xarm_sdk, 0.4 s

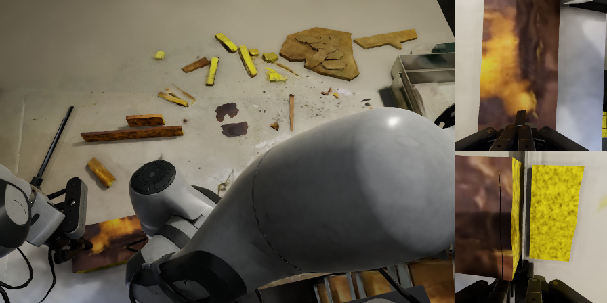R 243 126 17, -23 7 -97, 9 -99 -9, 17. L 310 325 57, -23 -19 -95, -97 -6 24, 0. Camera 147 21 772, 43 -8 -90, -19 -98 0
right.set_servo_cartesian([243.2, 125.6, 17.1, -174.4, 12.5, 6.6])
right.set_gripper_position(165)
left.set_servo_cartesian([309.5, 325.4, 57.1, 165.7, -9.9, -84.1])
left.set_gripper_position(5)

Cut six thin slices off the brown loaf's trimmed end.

right.set_servo_cartesian([248.4, 67.1, 24.0, -172.8, 12.5, 4.8])
right.set_gripper_position(4)
left.set_servo_cartesian([319.4, 318.1, 47.0, 165.5, -11.3, -83.6])
left.set_gripper_position(4)
